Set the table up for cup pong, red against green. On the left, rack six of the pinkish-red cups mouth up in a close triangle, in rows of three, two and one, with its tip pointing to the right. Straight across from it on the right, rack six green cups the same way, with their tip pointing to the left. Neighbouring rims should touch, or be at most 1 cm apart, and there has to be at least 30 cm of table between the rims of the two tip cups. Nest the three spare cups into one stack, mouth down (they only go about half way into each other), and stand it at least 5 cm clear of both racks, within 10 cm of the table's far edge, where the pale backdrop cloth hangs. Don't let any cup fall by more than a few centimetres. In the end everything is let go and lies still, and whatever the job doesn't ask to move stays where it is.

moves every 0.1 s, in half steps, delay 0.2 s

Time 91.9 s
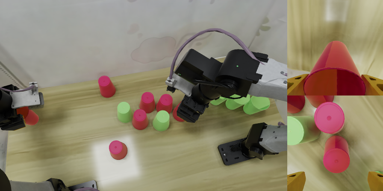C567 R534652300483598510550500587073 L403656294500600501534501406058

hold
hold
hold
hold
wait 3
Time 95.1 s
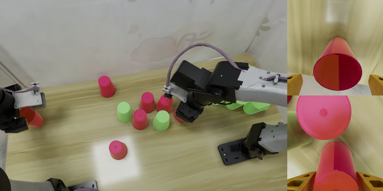C567 R533663300485599508550500587045 L404657295500600504535503406077

R484334509504512523490 L636504482561458467500
R485378513498524532490 L651514481563456447500
R487424516494534540490 L655510477562458433500
R484466519487544555490 L651498479555468417511
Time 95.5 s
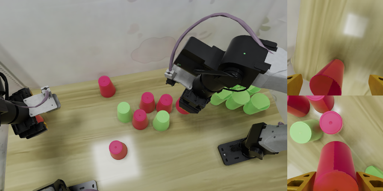C567 R532644301483598509550500586045 L417654294502596529544525414077

R471484521487548569490 L649490476549476408511
R474498509479546577490 L643476477538490399505
R470500498474540581490 L638466472529500396500
R464492485469528586490 L628448470517514393500
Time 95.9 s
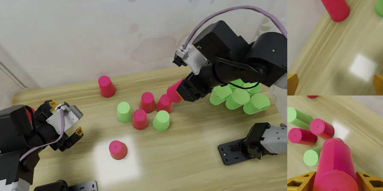C567 R528636308454587518566519573045 L443655291527569567568536436087

R460484476467516587490 L623442465506526395500
R457474459465498585490 L616428461493538399500
R453468446463486583490 L608422456484548405500
R451462427463468574490 L596396456478558416500
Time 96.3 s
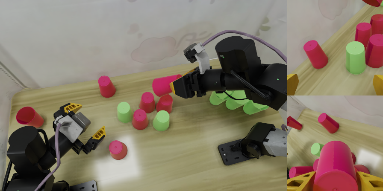C567 R520635310421556524557554562045 L463646289560531573574514434087

R454460414465454566490 L588384456473564430500
R458460404467444553490 L572416463464558446500
R459466398470438541490 L559438471463548462500
R468478414475446526490 L538460485470530476500
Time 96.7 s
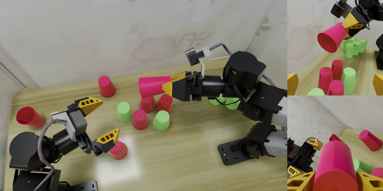C567 R512626303401514510517576563044 L479628284586500551551490414087

R479486433481458515490 L521468496482514486500
R490498457485472503490 L510470502493504493500
R495500473490482500490 L504468503
R499500484494490499490 L501468504505500497500
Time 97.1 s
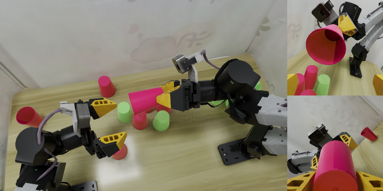C567 R506621293401496487489580559044 L484626281593496537534471411087

R498498487496492499490 L501470504507498497500
R500498490498494500490 L501470504507498497500
R500498490498494500490 L501476504
R500498492 L499486504
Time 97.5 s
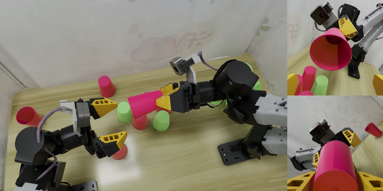C567 R506621291402495482486582555044 L485624281593496536533469411087

R499498496 L499492504
L499496504
L499498504
hold
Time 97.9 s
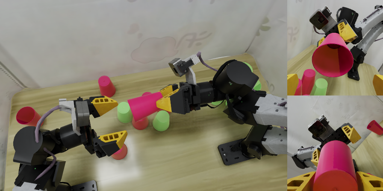C567 R506621290402495480485583554044 L485623281593495535532470410087

hold
hold
hold
R500496502
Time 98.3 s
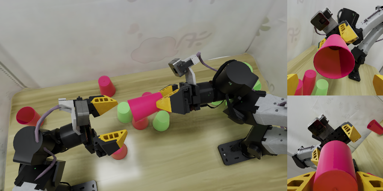C567 R506621290402496479485583554044 L485622282593494536533470410087

R500496502
R500496502
hold
R500496500
R500496500
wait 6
R500496502
L507500503
L515498507502500502500
L529496516
L540494526
L541494530502496502500
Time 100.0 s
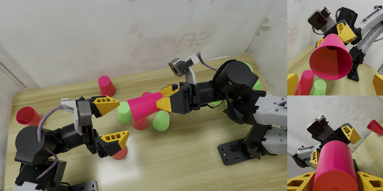C567 R506621290402495479485583554044 L487622281594495534531470410087

L535492529504494501500
L520490524506492499500
L507494518506492501500
L500492512506494499500
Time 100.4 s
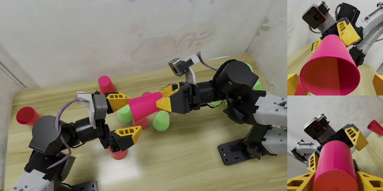C567 R506621290402495479484583554044 L494623284594497533530467410087

L498492508506496499500
L499494506
L499496504
L499496504
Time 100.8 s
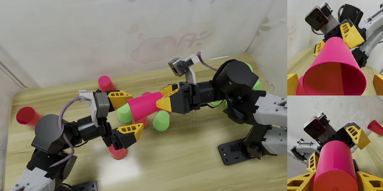C567 R506621290402495479484583554044 L495623285594497535532468411087

L500496502
hold
hold
hold
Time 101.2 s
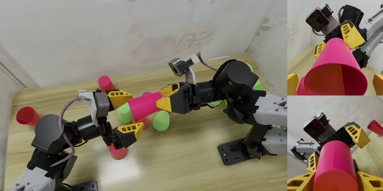C567 R506621290402495479484583554044 L495622286593496536533469411087

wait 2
L500500500500500500460
L500500500500500500460
L500500500500500500481
L500500500500500500490
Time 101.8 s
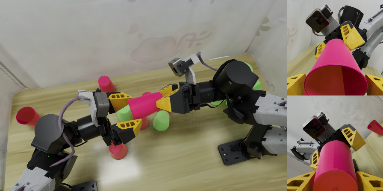C567 R506621290402495479484583554044 L495622286593496536533470411067

L500500500500500500490
L500500500500500500490
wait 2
R505492505504502503526 L490500500498498502490
R512484513506502503526 L481502502497496504490
R502490509505504495515 L460500506497486507490
